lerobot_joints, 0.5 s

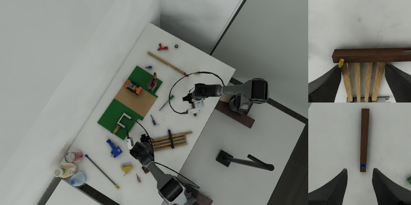R joints 24 88 -48 1 56 -109, 223 -204 65, -1 -3 -100, 76 65 -2, 36. L joints -17 113 -70 -17 59 -51, 304 152 21, -17 -18 -97, 67 -74 1, 65. Camera 291 131 1440, 8 -14 -99, -86 -50 0
{"right_j1.pos": 24.0, "right_j2.pos": 88.1, "right_j3.pos": -47.9, "right_j4.pos": 0.6, "right_j5.pos": 55.5, "right_j6.pos": -108.6, "right_grip.pos": 41, "left_j1.pos": -17.3, "left_j2.pos": 112.6, "left_j3.pos": -70.3, "left_j4.pos": -16.6, "left_j5.pos": 59.4, "left_j6.pos": -50.6, "left_grip.pos": 74}

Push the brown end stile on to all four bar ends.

{"right_j1.pos": 23.3, "right_j2.pos": 89.7, "right_j3.pos": -46.3, "right_j4.pos": 2.9, "right_j5.pos": 51.2, "right_j6.pos": -110.3, "right_grip.pos": 41, "left_j1.pos": -17.3, "left_j2.pos": 112.6, "left_j3.pos": -70.3, "left_j4.pos": -16.6, "left_j5.pos": 59.4, "left_j6.pos": -50.6, "left_grip.pos": 28}
